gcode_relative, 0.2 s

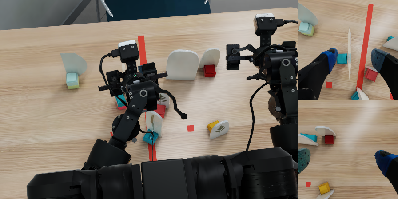R 393 -282 222, 67 -2 -74, -4 -100 -1, 92. L 389 31 181, 71 11 -69, 15 -99 -1, 51. Camera -154 39 1120, 44 -5 -90, -11 -99 0

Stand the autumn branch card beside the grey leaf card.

T1 G91 G1 X-2.5 Y24.8 Z2.2 A-0.1 B0.6 C0.6 S61.9
T2 G91 G1 X-15.1 Y-1.0 Z21.1 A0.2 B0.2 C0.0 S51.3
